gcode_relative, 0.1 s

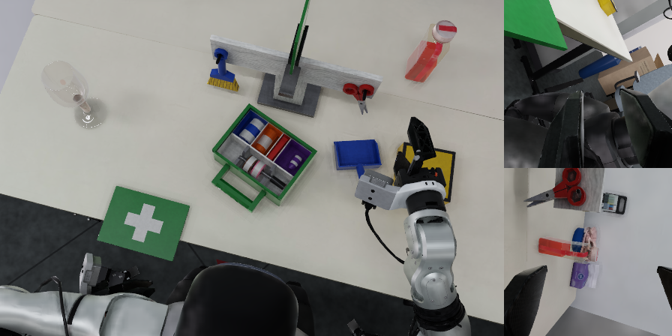R 355 -177 230, 90 26 -35, 33 10 94, 80. L 42 187 30, 53 -83 -18, -35 -40 85, 26. Camera 74 -2 940, 25 6 -97, 24 -97 0

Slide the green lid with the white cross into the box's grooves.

T1 G91 G1 X0.0 Y0.0 Z0.0 A0.0 B0.0 C0.0 S81.5
T2 G91 G1 X2.8 Y6.7 Z-4.2 A-3.2 B2.1 C5.1 S25.3
